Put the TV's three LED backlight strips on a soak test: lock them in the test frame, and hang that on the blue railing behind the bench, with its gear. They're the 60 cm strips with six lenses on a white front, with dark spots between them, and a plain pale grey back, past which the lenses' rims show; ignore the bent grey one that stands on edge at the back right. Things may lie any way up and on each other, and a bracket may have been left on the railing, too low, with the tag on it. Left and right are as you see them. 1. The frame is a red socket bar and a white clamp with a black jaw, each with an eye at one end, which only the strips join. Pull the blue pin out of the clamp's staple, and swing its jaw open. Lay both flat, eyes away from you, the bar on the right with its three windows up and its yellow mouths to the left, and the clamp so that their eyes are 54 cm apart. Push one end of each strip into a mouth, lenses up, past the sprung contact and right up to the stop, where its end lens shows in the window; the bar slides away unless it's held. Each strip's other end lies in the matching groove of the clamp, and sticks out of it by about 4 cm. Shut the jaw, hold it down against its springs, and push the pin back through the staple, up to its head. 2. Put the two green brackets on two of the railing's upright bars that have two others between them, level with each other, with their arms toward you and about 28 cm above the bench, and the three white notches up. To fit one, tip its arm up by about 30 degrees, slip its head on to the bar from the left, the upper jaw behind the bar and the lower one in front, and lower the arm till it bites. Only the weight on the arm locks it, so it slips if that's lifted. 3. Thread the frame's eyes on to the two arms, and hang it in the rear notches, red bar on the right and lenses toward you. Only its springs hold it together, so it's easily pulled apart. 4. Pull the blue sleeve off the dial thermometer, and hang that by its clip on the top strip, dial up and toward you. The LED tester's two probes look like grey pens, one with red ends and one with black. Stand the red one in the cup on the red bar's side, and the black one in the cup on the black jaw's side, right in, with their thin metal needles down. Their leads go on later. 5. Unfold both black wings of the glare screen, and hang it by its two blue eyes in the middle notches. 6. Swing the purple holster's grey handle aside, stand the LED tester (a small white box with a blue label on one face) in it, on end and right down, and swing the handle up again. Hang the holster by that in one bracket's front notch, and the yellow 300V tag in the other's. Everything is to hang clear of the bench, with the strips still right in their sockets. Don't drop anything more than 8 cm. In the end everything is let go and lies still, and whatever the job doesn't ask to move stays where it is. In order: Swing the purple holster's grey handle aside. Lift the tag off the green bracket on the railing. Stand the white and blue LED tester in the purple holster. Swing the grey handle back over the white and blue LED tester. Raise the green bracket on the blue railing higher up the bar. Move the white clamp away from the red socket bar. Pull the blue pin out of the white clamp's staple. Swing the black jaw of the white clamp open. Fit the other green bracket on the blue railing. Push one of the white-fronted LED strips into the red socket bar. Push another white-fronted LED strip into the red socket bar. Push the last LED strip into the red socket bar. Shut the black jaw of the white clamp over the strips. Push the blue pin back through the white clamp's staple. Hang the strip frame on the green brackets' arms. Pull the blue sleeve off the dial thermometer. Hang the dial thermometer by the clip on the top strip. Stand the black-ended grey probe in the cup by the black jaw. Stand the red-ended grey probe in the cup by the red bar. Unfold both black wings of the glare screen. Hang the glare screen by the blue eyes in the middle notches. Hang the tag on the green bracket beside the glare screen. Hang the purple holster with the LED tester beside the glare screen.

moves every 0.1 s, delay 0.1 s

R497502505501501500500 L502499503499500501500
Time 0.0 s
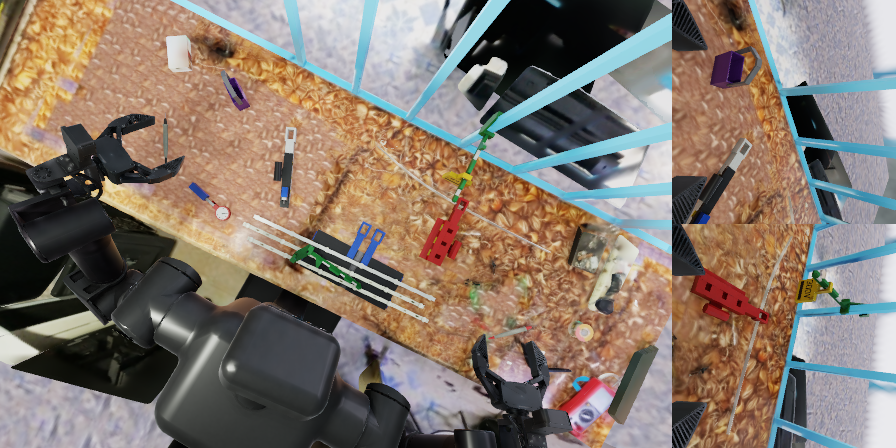C591 R594691183513558581599498486103e530702104 L407692294565558549560501420103e366702201

R494504509502502499500 L504499507499501502500
R491505512503502499500 L505498509499501503500
R491505512503502499500 L504498510499501503500
R491505512503502499500e483507504 L505497510499501503500e486486515
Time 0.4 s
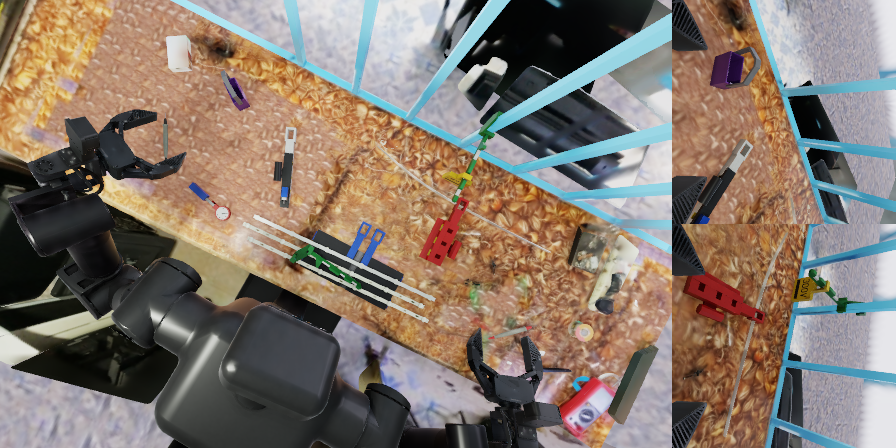C591 R592693186516555582598498483103e526705106 L408691296564561547559501419103e363699205

R491505512503502499500e482506504 L505498509498501503500e486486515
R490506511503502499500 L503498508498501504500
R493504508 L503499506
R495504509502501500481 L503500507499500502460
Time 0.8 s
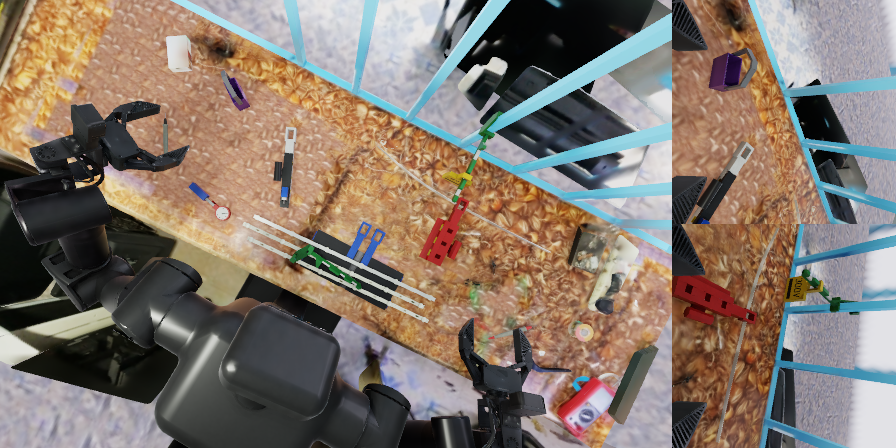C591 R589695191519552583598497479103e520708109 L410691299562564545558502418103e359695211

R496504511502502499481 L503502508499500502460
R493504514502501499485 L505502509499501503460
R493504514503501499493e488501501 L505502509498501503460
R494504515503501499500e486500500 L505501509498501503460
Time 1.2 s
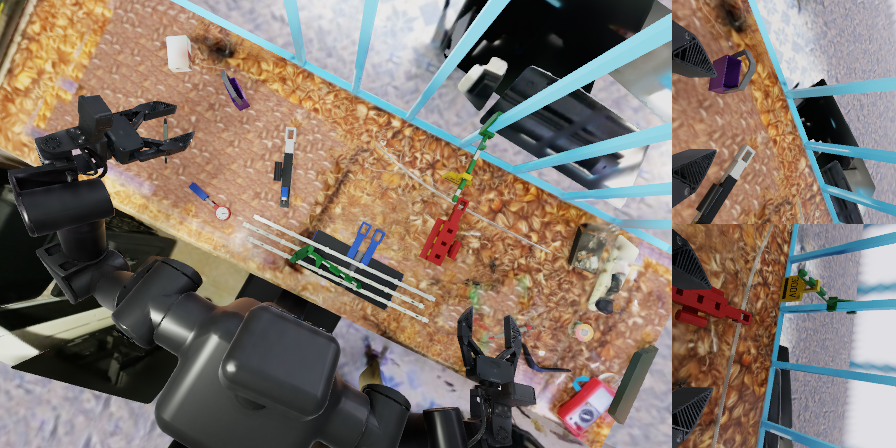C591 R587696196522548585597496477085e515710111 L412692303560568543557502418056e357692216

R493506512502502500500 L505501510499501503460
R492505514502501499500 L505502510499501503460
R494504511 L503501507499501502472
R494504511502501500500 L503501507499501502486
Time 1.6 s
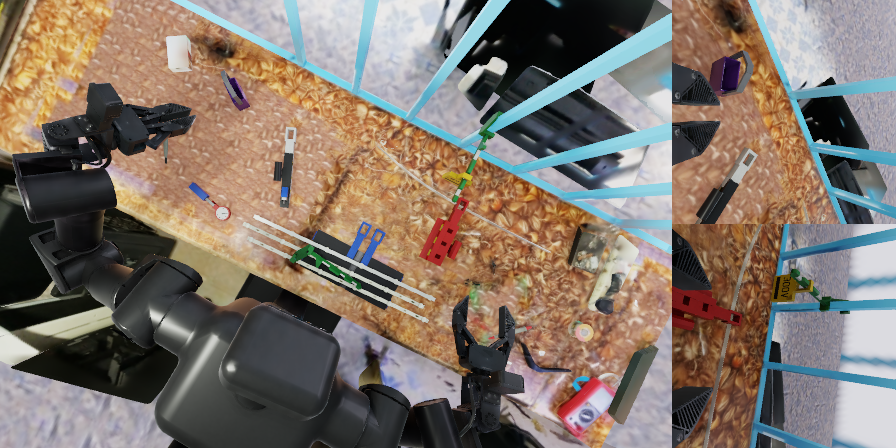C591 R585698201524546585597496475085e510710112 L413692306558571541556503417000e356689222

R495504512503502500500e488497496 L504503508499501502500
R493505514503501500500e488494492 L505503509498501503500
R494507512501501499500 L505503509498501503500e495487514
R493506513502501500500 L505502509499501503500
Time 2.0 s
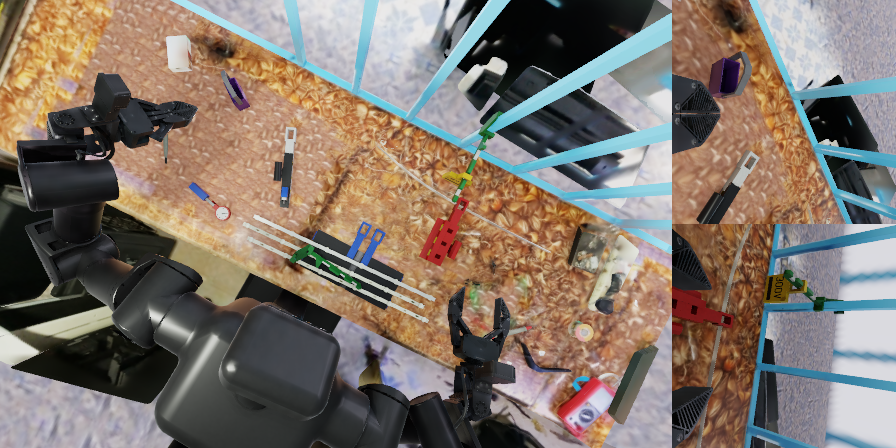C591 R584700206528542586596495471085e506709111 L415694309556573539555503416000e355686227

R493505514503501500500 L503502509499500503500
R494505514503501499500e492492489 L505503509498501503500
R494505511e497489484 L504502507
R494508508500501501500 L504502507499501502500
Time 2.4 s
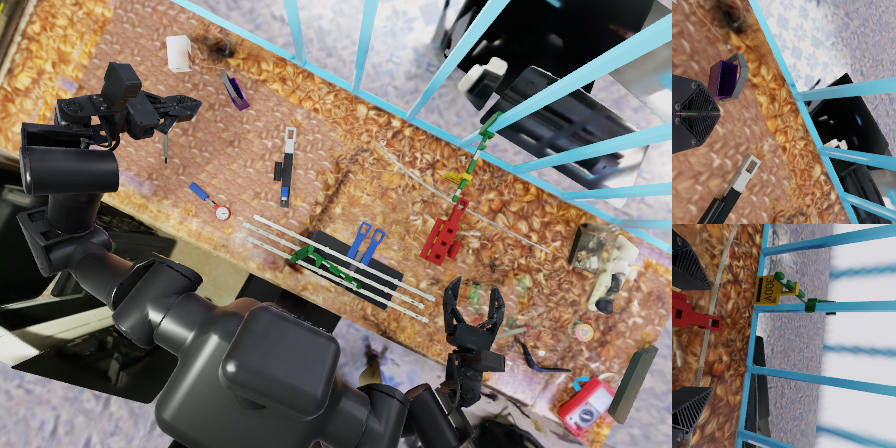C591 R582701211530539587595495470085e502708110 L417695312553576537554503416000e354682232

R495506511502501500500 L504503508498501502500
R494504514503501499500e498492490 L505503509498501503500
R494507514502501500500e502490486 L504502509499500503500
R493509513501501500500 L505502508499501502500
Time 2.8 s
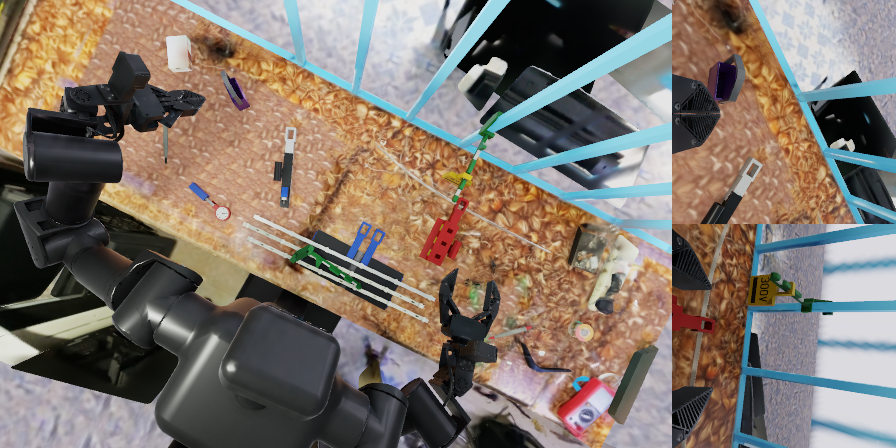C591 R581703216533535588594495467085e501705106 L418696315551579535553503415000e355679236

R493507514502501500500 L505503509498501502500
R493506514503501501500e505493490 L505503509498501503500
R495505511e510490486 L504501507
R495508509500500500500 L503501507499501502500
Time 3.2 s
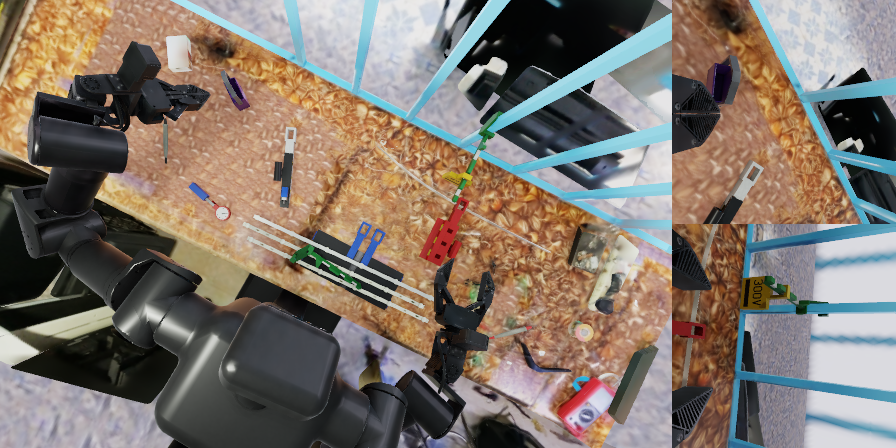C591 R579704221534532588594496465085e502703104 L420698318549581532552503414000e355676241

R496506512502500499500 L504503508e499487509
R494506514503500500500e510495492 L505503509499501503500e499485510
R495507514502501500500e515493490 L502502510499501503500
R494508514501501500500 L504503509499501503500
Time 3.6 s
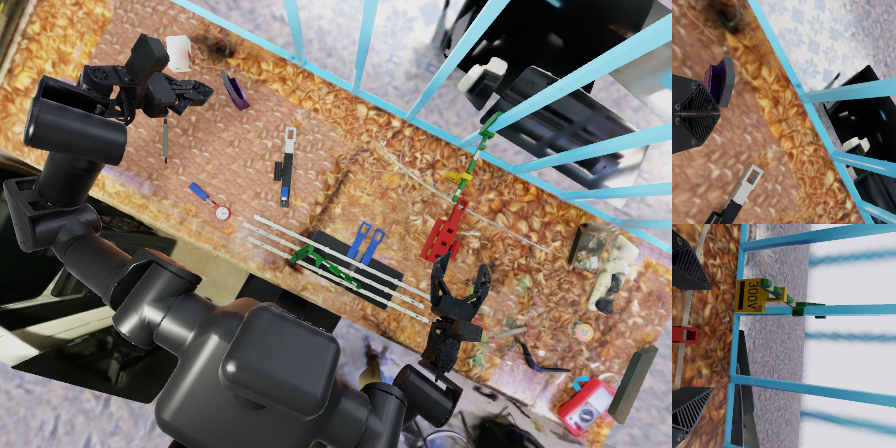C591 R578705225536529589593496463085e505702101 L422699321547583530551503414000e355672244

R493507514502501500500 L504503509498501503500
R494504515503500500500e515497496 L504503509498501503500
R495504512e520494492 L503501508
R496506511501500499500 L504501508500501501500
